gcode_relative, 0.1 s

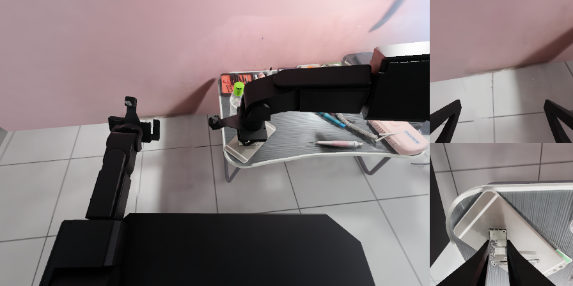R 502 -60 27, 0 1 -100, 100 3 0, 20. L 602 285 -20, 82 12 -56, 3 -98 -17, 100. Base. Camera 218 25 503, 50 1 -87, 0 -100 -1

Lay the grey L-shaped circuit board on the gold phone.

T1 G91 G1 X0.1 Y2.4 Z-0.6 A0.0 B0.0 C0.0 S13.6
T2 G91 G1 X0.0 Y0.0 Z0.0 A0.0 B0.0 C0.0 S99.4
